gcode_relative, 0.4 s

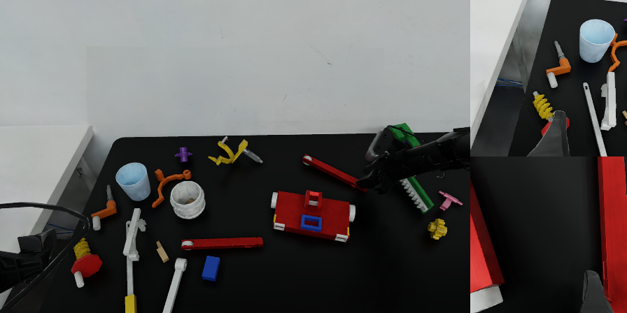R 479 -279 48, 35 45 -82, 81 -59 2, 38. L 200 323 289, 78 11 -62, 14 -99 0, 70. Camera 20 25 635, 68 3 -73, -1 -100 -4

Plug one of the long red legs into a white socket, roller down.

T1 G91 G1 X3.1 Y5.6 Z-11.1
T2 G91 G1 X0.0 Y0.0 Z0.0 A0.0 B0.0 C0.0 S69.6
